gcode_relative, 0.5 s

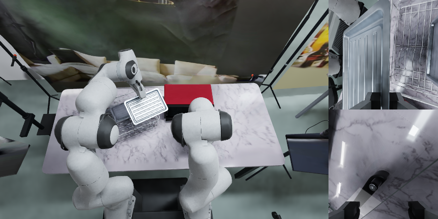R 361 -234 49, 10 53 -84, -80 -45 -39, 54. L 524 83 301, -42 -18 -89, 79 41 -46, 7. Camera -113 -40 1241, 50 -2 -87, -4 -100 0

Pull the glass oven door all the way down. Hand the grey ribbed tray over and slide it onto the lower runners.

T1 G91 G1 X7.2 Y-29.6 Z47.3 A1.9 B-9.5 C7.7 S54.1
T2 G91 G1 X-12.0 Y-26.7 Z-3.3 A-1.8 B4.1 C0.3 S0.0
